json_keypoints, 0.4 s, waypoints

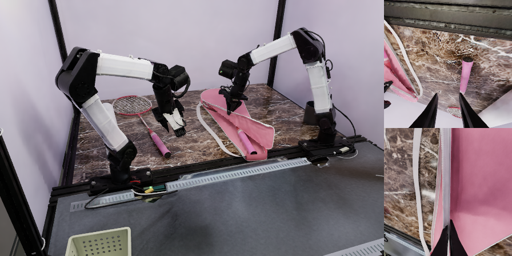R 287 -103 65, 4 25 -97, 17 -96 -24, 1. L 125 195 120, 22 -21 -95, -12 96 -24, 38. Camera -764 375 618, 84 -24 -49, -28 -96 0
{"right": {"points": [281.4, -133.4, 180.9, 284.7, -93.0, 67.5, 288.3, -113.4, 62.3]}, "left": {"points": [98.4, 220.0, 233.7, 121.6, 222.5, 112.5, 128.5, 166.7, 126.5]}}

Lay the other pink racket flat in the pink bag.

{"right": {"points": [281.2, -133.4, 181.3, 284.8, -93.6, 67.8, 288.2, -112.7, 62.9]}, "left": {"points": [103.4, 250.7, 207.4, 123.3, 258.2, 85.7, 129.9, 200.5, 97.6]}}
